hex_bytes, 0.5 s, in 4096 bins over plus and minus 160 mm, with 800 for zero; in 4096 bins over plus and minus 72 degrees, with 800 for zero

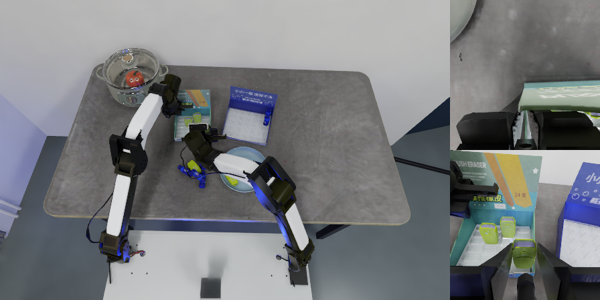R -63 882 569, -2 44 90, 100 -5 4, 31. L -195 923 670, 0 94 34, 100 -1 2, 2. Camera 981, 2 88 47, 100 -2 0

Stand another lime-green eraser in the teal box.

78E8009FA8037F57FCCB58007FA7FE804801800FF5
